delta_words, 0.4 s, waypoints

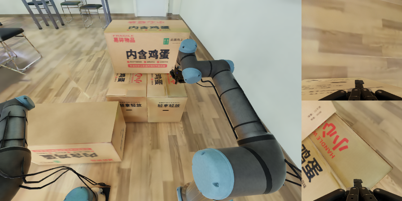R 178 517 652, 3 94 34, 75 20 -63, 0. L -847 644 414, -23 94 24, -4 -26 96, 0. Camera 973, 0 73 68, 100 0 0

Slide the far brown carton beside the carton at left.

R right 21 down 14 near 21 tipnear 3 cw 4 tipleft 2 close 1 L right 37 away 2 tipaway 0
